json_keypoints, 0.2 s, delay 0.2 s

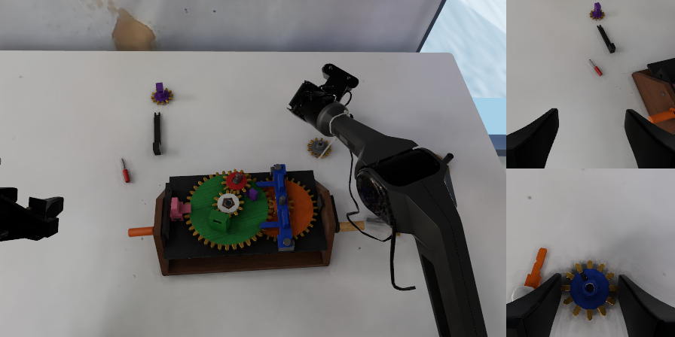R 554 -209 14, 47 -42 -77, -66 -75 1, 54. L 243 310 202, 65 -14 -74, -22 -98 0, 67. Camera 2 4 683, 52 -3 -85, -2 -100 2
{"right": {"points": [497.1, -157.7, 107.0, 578.5, -180.8, 14.1, 529.2, -236.4, 14.5]}, "left": {"points": [164.8, 327.4, 290.7, 233.8, 267.7, 201.5, 252.7, 352.2, 201.7]}}

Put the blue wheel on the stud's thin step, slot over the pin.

{"right": {"points": [497.6, -155.9, 137.3, 576.4, -183.9, 45.3, 532.7, -231.7, 45.2]}, "left": {"points": [164.8, 327.4, 290.7, 233.7, 267.4, 201.6, 252.8, 352.6, 201.8]}}
